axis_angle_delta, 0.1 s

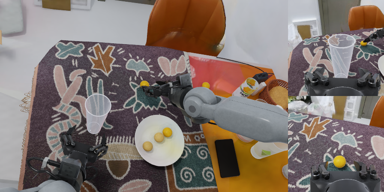R 684 -104 53, 67 23 -71, 33 -94 0, 70. L 462 145 131, 82 -30 -49, -34 -94 -1, 89. Camera 148 203 868, 49 -28 -83, -14 -96 24

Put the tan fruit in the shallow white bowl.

right position: 0.0 0.0 0.0; gripper: 6.9
left position: -1.5 0.3 0.5; rotation: -0.57 0.56 -0.60 0.3; gripper: 8.9
